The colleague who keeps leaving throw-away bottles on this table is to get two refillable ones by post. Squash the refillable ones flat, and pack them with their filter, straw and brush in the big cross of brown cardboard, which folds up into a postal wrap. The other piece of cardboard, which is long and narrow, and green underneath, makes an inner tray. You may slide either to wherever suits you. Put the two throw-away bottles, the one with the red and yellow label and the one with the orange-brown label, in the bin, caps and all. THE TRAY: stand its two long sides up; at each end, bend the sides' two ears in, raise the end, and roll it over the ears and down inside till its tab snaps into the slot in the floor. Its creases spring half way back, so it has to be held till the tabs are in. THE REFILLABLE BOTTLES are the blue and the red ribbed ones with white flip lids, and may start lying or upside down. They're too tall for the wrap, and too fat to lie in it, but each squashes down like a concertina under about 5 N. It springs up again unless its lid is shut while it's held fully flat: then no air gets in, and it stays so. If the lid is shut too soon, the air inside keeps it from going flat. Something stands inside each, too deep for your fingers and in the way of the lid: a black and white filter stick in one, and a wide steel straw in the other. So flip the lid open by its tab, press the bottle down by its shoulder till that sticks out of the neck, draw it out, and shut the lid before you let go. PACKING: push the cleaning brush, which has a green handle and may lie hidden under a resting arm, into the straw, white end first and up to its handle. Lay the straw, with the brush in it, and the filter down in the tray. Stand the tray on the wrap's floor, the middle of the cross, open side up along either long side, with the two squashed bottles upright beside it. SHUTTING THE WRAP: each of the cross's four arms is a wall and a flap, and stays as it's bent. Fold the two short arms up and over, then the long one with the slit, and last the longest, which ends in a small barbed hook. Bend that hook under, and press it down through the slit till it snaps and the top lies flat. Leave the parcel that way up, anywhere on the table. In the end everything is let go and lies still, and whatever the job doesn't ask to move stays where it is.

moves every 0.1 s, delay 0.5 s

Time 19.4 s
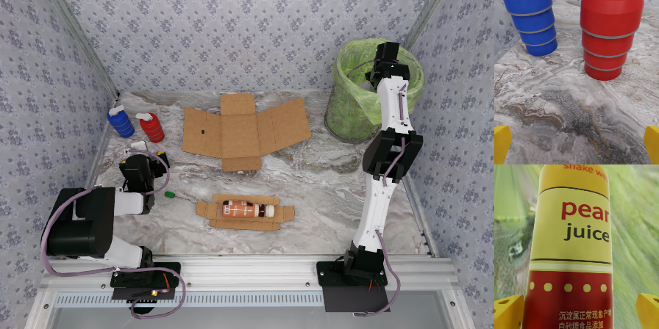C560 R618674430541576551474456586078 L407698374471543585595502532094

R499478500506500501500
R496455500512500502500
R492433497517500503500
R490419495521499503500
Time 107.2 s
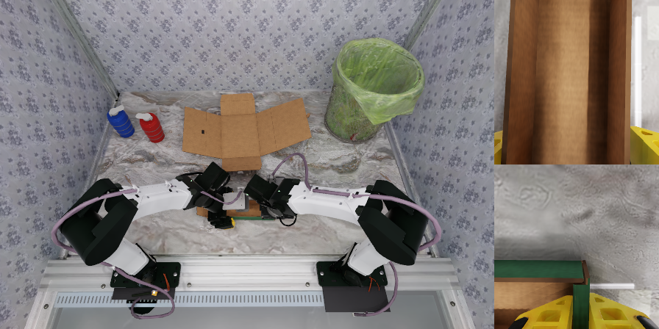C560 R520710329503596528600497498008 L485712329548588502504500400074

R502503497498497499500 L478497502500502510500
R502503497498497499500 L479497502500502510500
R502503498498498499500 L471495504500501513500
R503503498 L468494506501500514500
R504503499 L465492507501499515500
R504503499499497498500 L470493506502499512500
R505503499499497498500 L472492506502498512500
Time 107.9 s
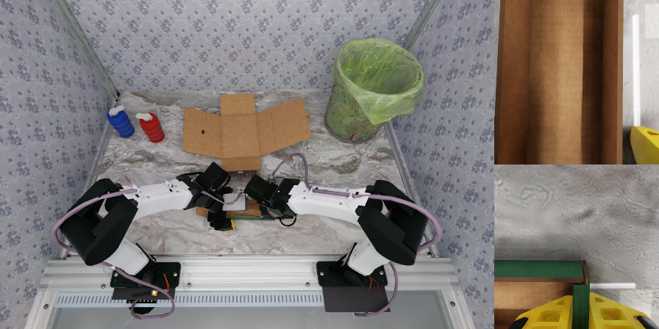C560 R519710329503596527600498499008 L484712328546589500500499400075

R505503499499497498500 L473491507503498511500
R505503499499497498500 L473490508503498511500
R505503499499497498500 L473490508503498510500
R505503499499497498500 L475489509503498510500
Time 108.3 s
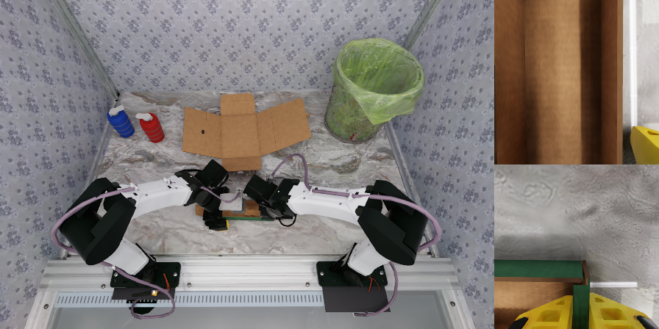C560 R519710329502596527600499498008 L479712328538592497499498400075

R505503499499497498500 L475489509504498510500
R505503499499497498500 L476488509504498510500
R505503499499498498500 L480488510504498508500
R505503499499498498500 L483488510504498506500
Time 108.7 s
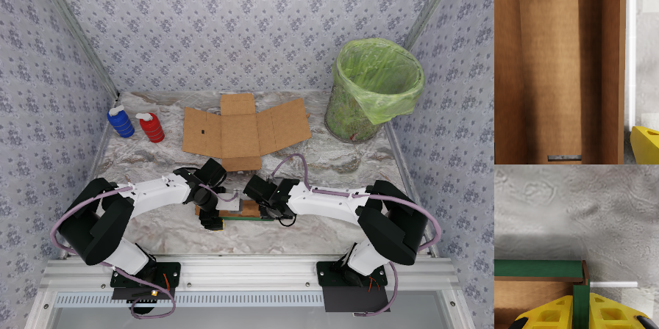C560 R519710329502596527600499498008 L475712328533594497498497400075

R505503499 L486488511505498505500
R506503499 L488488511505498504500
R506503499 L488488511505498504500
R505503499 L489488511505498504500
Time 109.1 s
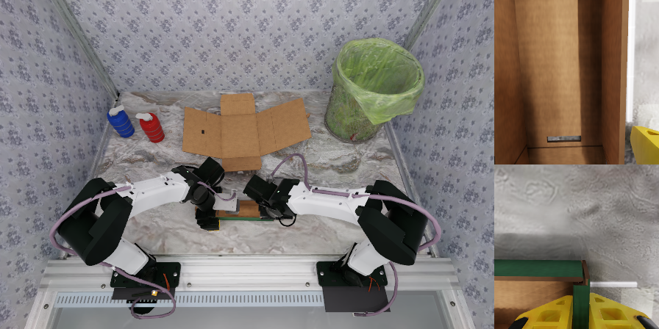C560 R519710329501596527600499499008 L472712328528596496498496400075

R505503499 L493488511505498502500
R505503499 L500489511506499499500
R505503499 L505491512506500497500
R505503499 L507494511505500496500
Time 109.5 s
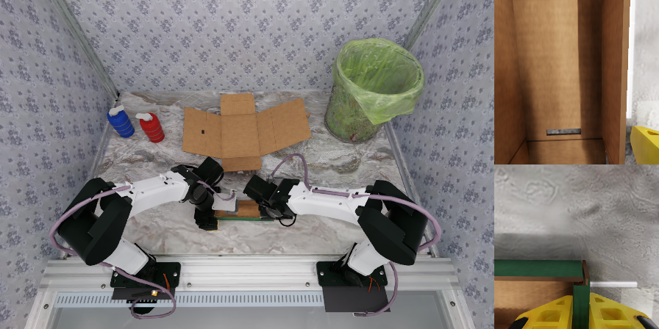C560 R519710329501596526600499499008 L470712328526597495498495400075

R505503499 L507496510504500497500
R505503499 L507498508503500497500
R505503499 L506498507503500497500
R505503499 L505499505503500498500
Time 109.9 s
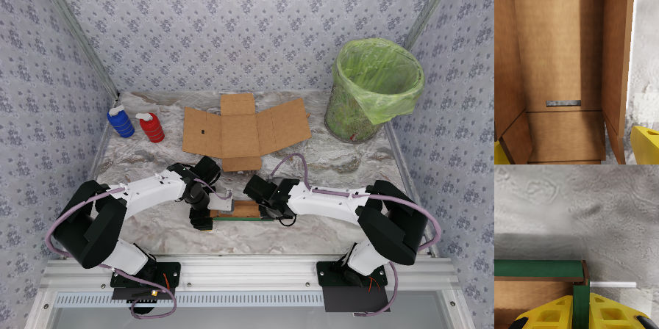C560 R519710329501596526600499500008 L466710328521598496500496400075

R505503499 L504500504
R505503499 L504500503
R505503499 L503500502
R505503499
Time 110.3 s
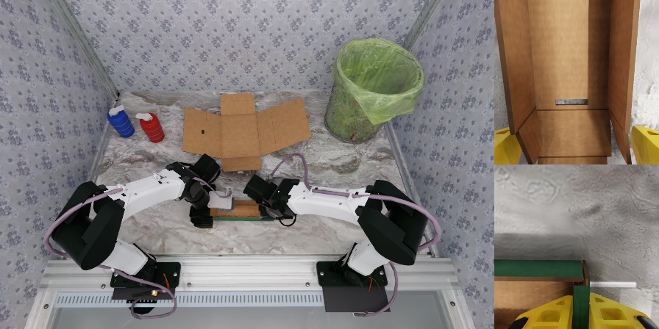C560 R519710329501596526600499500008 L467709329522598498500497400075

R505503499
R505503499
R505503499
R505503499
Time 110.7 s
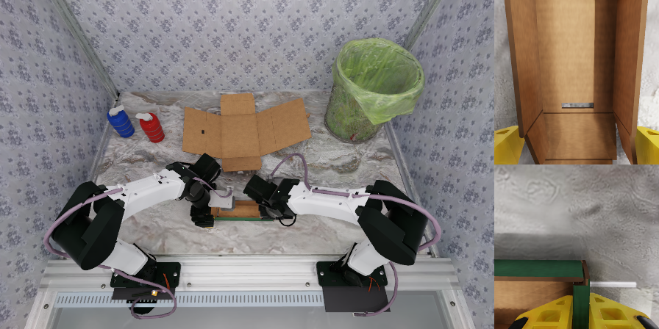C560 R519710329501596526600499500008 L468709330523597500500499400075

R505503499 L497501499
R505503499 L494501498
R505503499 L495501498
R505503499 L496501497
R505503499 L496503496498500500483
R505503499 L496503496498500500483
R505503499 L496503496498500500491
R505503498499498498500 L496503496
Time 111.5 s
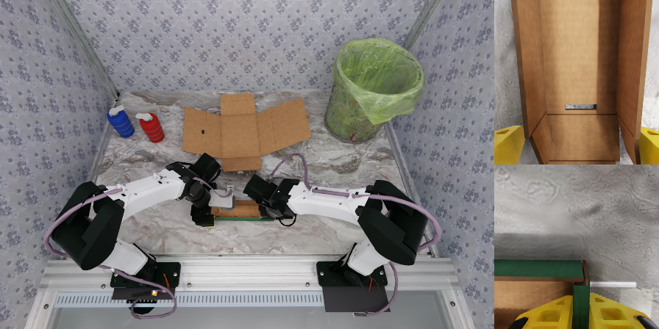C560 R519710329501596526600499500008 L468709331524597501500501400075

R505503498499498498500 L497503496
R505503498499498498500 L499502496
R505503498499498498500 L501501497499501500483
R505503498499497497500 L501500498499501500483
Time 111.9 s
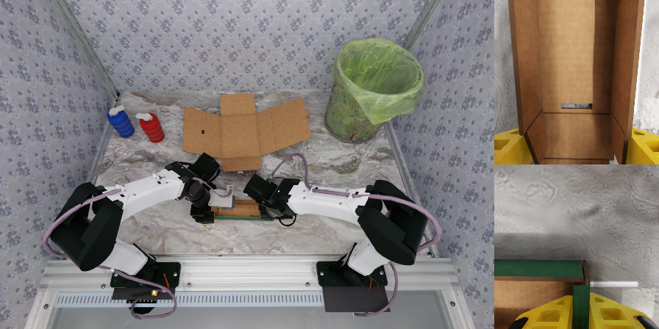C560 R519710329501596526600499498008 L468709331524597501501500400058

R505503498499498498500 L501500498499501500491
R505503498499498498500 L501500498
R505503498499497497500 L501500498
R505503498499497497500
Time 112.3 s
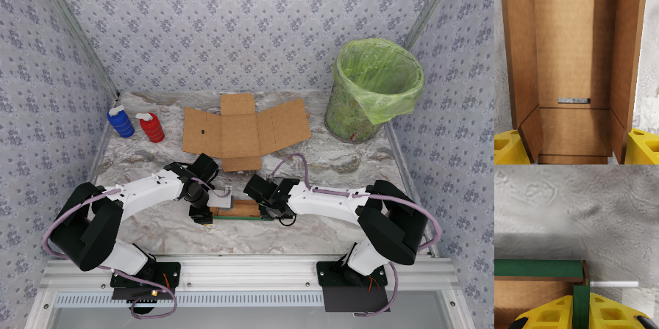C560 R519710329501596526600499498008 L466709330523597500501500400050

R505503498499497498500 L501500499499500499482
R505503498499497498500 L501499499500500499482
R505503498499498497500 L501500500500500499491
R505503498499498498500 L501500499
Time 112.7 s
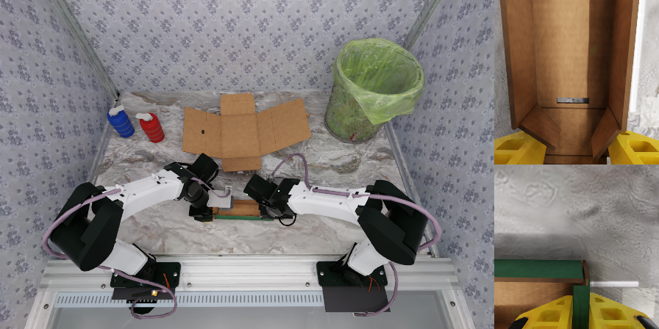C560 R519710329501596526600499498008 L466709330523597500501500400042

R505503498499498498500
R505503498499498498500
R505503498499498498500 L500500499500500500485
R505503498499498498500 L500500500500500500485
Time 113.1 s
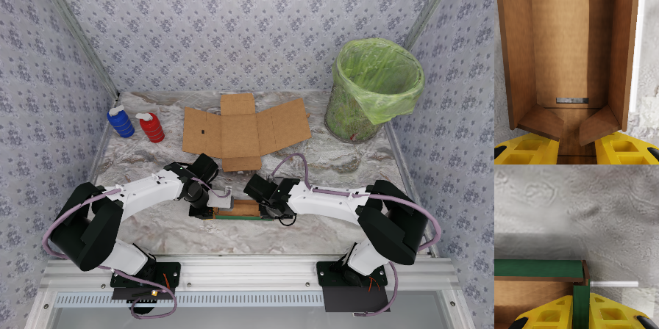C560 R519710329501596526600499498008 L466709330523597500501500400024

R505503498499498498500 L500499501500500500493
R505503498499498498500
R505503498499498498500
R505503498499498498500
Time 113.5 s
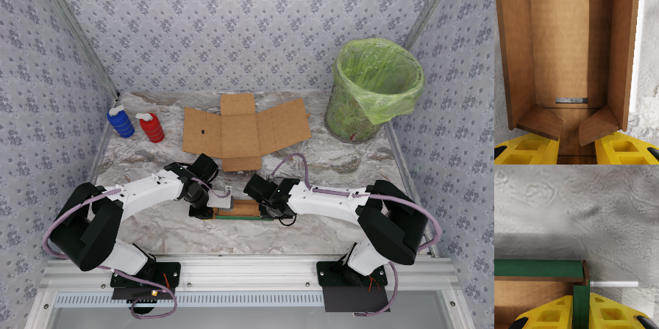C560 R519710329501596526600499498008 L466709330523597499501499400016

R505503498499498498500
R505503498499498498500
R505503498499498498500 L501485501
R505503498499498498500 L500471501
R505503498500498498500 L498469502497494499500
R505503498499498498500 L494474501494488498500
R505503498499498498500 L489487497489482499500
R505503498499498498500 L485494493485478500500
R505503498500498498500 L486495494485476499500
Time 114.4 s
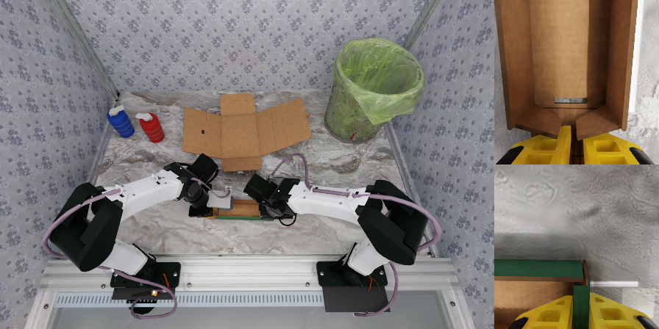C560 R519710329501596526600499498008 L467707330524597500500500400008

R505503498500498498500 L488494496485475498500
R505503498499498498500 L489493497485474497500
R505503498499498497500 L490493496485474497500
R505503498499498498500 L490493496485474497500
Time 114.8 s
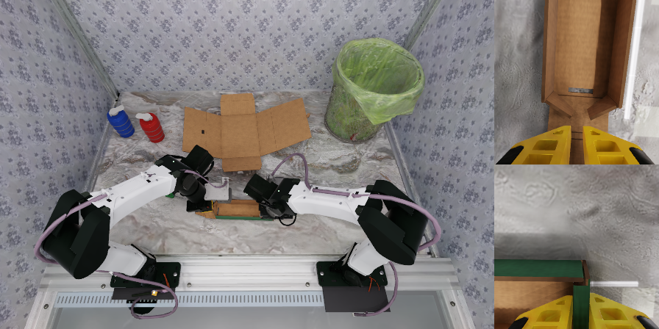C560 R519710329501597526600499498008 L465701331527596498512495401008

R505503498499498498500 L490493496485474497500
R505503498500498498500 L490494495484474497500
R505503498500498498500 L490494494484474497500
R505503498499498498500 L489495494484475497500
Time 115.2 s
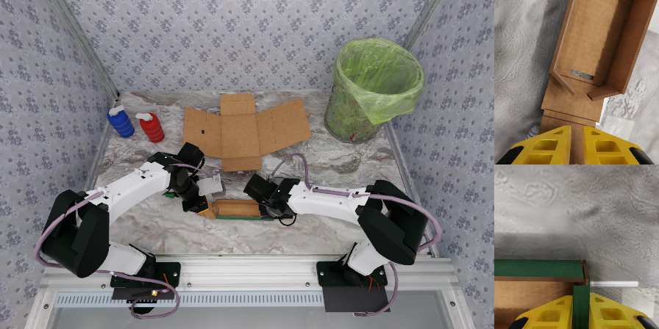C560 R519710329501597526600499498008 L461701331531595494535482408008

R505503498499498498500 L489496493483475497500
R505503498500498498500 L488497492483475497500
R505503498500498498500 L488499491482475497500
R505503498499498497500 L487500490482475497500
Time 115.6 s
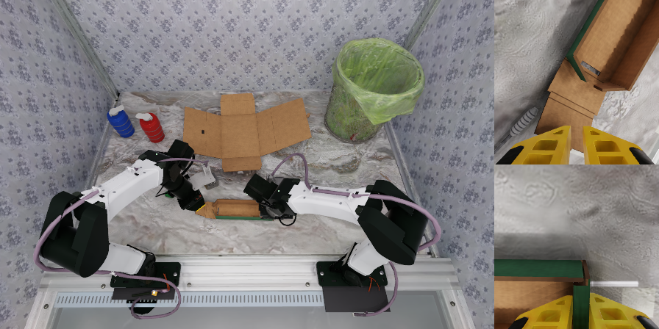C560 R519710329501597526600499498008 L458699331537592491555471422008

R505503498499498498500 L487502488481475496500
R505503498500498498500 L486504487481475496500
R505503498500498498500 L486505488481475496500
R505503498499498497500 L486506489481475496500
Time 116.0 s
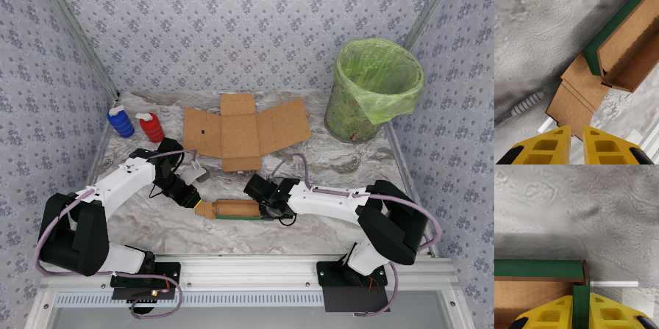C560 R519710329501597526600499498008 L455698332544590491570460441008

R505503498499498497500 L486506489482475496500
R505503498500498498500 L486507489481475496493
R505503498500498498500 L486508490481475496493
R505503498499498497500 L491506491485483497500
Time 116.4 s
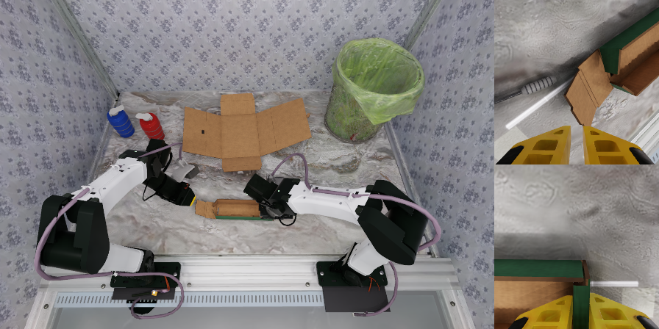C560 R519710329501597526600499498008 L451699331550586492580451465008

R505503498499498498500 L497505490489490498500
R505503498499498498500 L502511490491495498500
R505503498500498497500 L504518489492497499500
R505503498500498497500 L504521492493497499500
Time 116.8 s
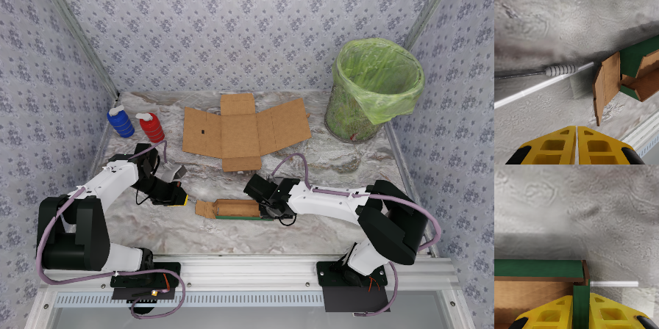C560 R519710329501597526600499498008 L446700331555583494583445492000

R505503498499498498500 L503518496495498499500
R505503498499498498500 L503517498496498500500
R505503498500498497500 L503516498496499500500
R505503498500498497500 L504517497495499500500
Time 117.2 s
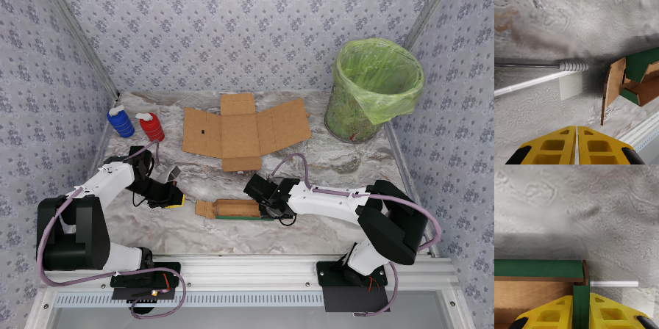C560 R519710329501597526600499498008 L445701329557582494582443501000

R505503498500498498500 L504517496495499500500
R505503498500498498500 L503517496495499500500
R505503498499498498500 L503517496495499500500
R505503498499498498500 L503515496495499500500
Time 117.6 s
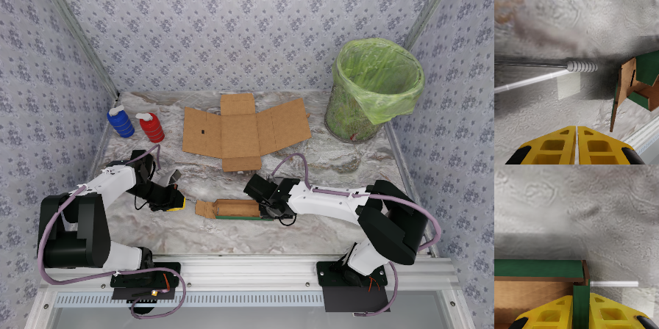C560 R519710329501597526600499498008 L445704329557582495582443502000

R505503498500498498500 L503512495495499500500
R505503498500498497500 L502509495496499500500
R505503498499498497500 L501508495495499500500
R505503498499498498500 L501508494495499500500
